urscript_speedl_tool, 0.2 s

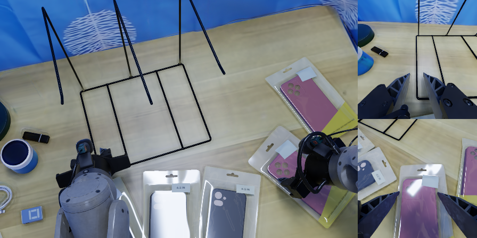R 241 831 250, -33 89 31, 68 0 73, 82. L -180 834 274, -20 74 64, 95 -1 31, 29. Camera 859, 0 92 40, 100 0 0

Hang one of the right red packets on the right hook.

speedl(in_tool([-0.012, -0.002, 0.021, 0.02, -0.04, -0.03]), a=5) # right
rq_move(2) # right
speedl(in_tool([-0.017, 0.002, 0.018, 0.00, 0.00, -0.01]), a=5) # left
rq_move(167) # left
